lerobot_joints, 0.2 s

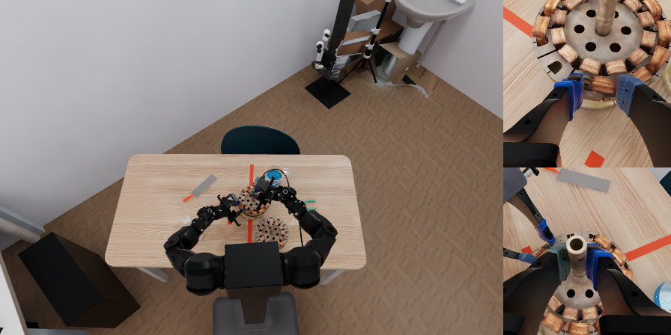R joints 48 33 -59 68 42 29 -11, 376 -17 175, 40 71 -58, 87 -49 1, 14. L joints -41 -31 68 59 -38 -26 -2, 343 45 101, 43 -69 -58, -85 -53 0, 30. Camera -161 -8 1370, 48 -1 -88, -6 -100 -2
{"right_j1.pos": 47.5, "right_j2.pos": 33.1, "right_j3.pos": -59.4, "right_j4.pos": 67.9, "right_j5.pos": 41.7, "right_j6.pos": 29.2, "right_j7.pos": -11.3, "right_grip.pos": 14, "left_j1.pos": -40.7, "left_j2.pos": -31.5, "left_j3.pos": 68.2, "left_j4.pos": 58.7, "left_j5.pos": -38.2, "left_j6.pos": -26.4, "left_j7.pos": -1.9, "left_grip.pos": 32}

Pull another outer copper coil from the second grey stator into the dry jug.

{"right_j1.pos": 47.1, "right_j2.pos": 33.3, "right_j3.pos": -59.9, "right_j4.pos": 67.8, "right_j5.pos": 41.5, "right_j6.pos": 29.1, "right_j7.pos": -12.1, "right_grip.pos": 0, "left_j1.pos": -40.9, "left_j2.pos": -30.4, "left_j3.pos": 68.7, "left_j4.pos": 56.9, "left_j5.pos": -37.4, "left_j6.pos": -27.0, "left_j7.pos": -2.9, "left_grip.pos": 32}
